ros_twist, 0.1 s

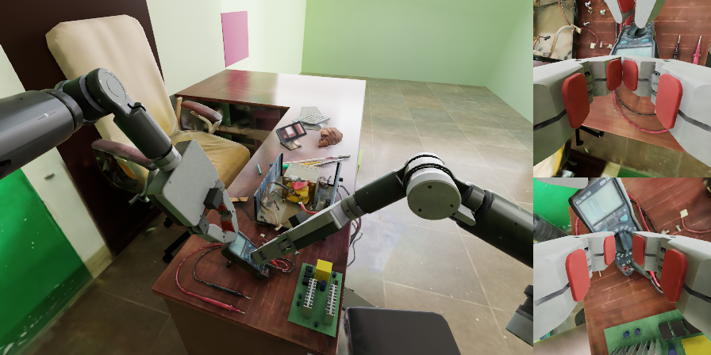R 494 14 78, 16 66 -73, 73 -58 -36, 29. L 521 94 123, 18 -33 -93, -93 24 -27, 11. Base. Camera 73 2 617, 82 0 -58, 0 -100 0

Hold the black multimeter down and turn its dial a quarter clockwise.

right_twist: {linear: {x: 0.000, y: 0.000, z: 0.000}, angular: {x: 0.00, y: 0.00, z: 0.00}}
right_gripper: {position: 0.026}
left_twist: {linear: {x: 0.000, y: 0.000, z: 0.000}, angular: {x: 0.00, y: 0.00, z: 0.00}}
left_gripper: {position: 0.011}
cmd_vel: {linear: {x: 0.000, y: 0.000}, angular: {z: 0.00}}
